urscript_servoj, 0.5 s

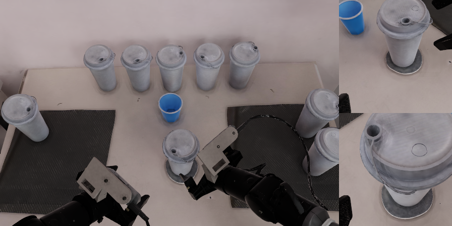R joints 39 77 -40 -1 11 -1, 277 -65 139, 56 49 -67, 66 -75 -1, 93. L joints -43 52 -36 -1 25 -1, 210 92 203, 56 -53 -64, -68 -73 1, 93. Camera -2 -14 848, 52 2 -86, -1 -100 -3
servoj([0.6848, 1.3470, -0.7049, -0.0166, 0.1958, -0.0196]) # right
rq_move(3) # right
servoj([-0.7537, 0.9098, -0.6286, -0.0181, 0.4355, -0.0112]) # left
rq_move(3) # left

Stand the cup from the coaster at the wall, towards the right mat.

servoj([0.6815, 1.5242, -0.7743, 0.0016, 0.0726, -0.0352]) # right
rq_move(0) # right
rq_move(0) # left
